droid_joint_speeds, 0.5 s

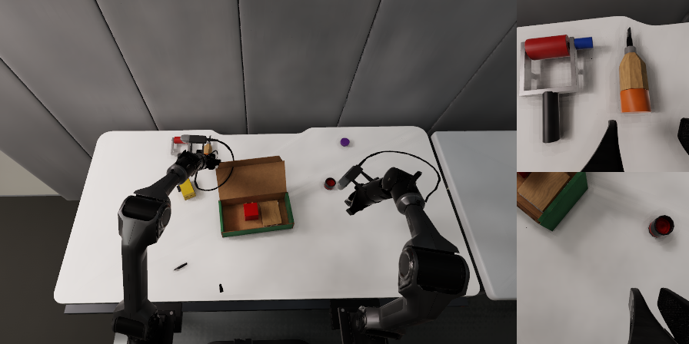R joints -10 96 -62 18 51 -66, 345 -288 152, 24 25 -94, 72 -69 0, 21. L joints -13 127 -90 24 20 -29, 543 197 60, 57 -2 -82, -5 -100 -1, 53. Camera -46 5 1025, 49 -1 -87, 0 -100 1

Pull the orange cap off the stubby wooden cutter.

[0.00, 0.00, 0.00, 0.00, 0.00, 0.00, 0.78, 0.02, 0.19, -0.18, -0.06, -0.02, 0.08, 0.47]
